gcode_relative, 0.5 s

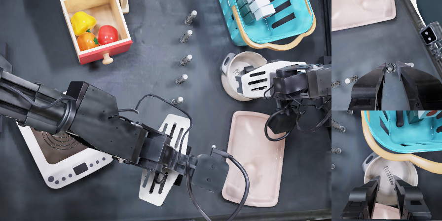R 33 -148 61, 26 5 -97, 21 -98 0, 24. L -171 36 120, -23 -57 -79, -93 37 0, 14. Camera -120 202 715, 10 -22 -97, -3 -97 22

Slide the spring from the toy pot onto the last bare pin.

T1 G91 G1 X-0.5 Y0.4 Z-23.8 A0.4 B0.3 C0.1 S24.8
T2 G91 G1 X-0.1 Y1.0 Z-7.9 A0.0 B0.0 C0.0 S0.0
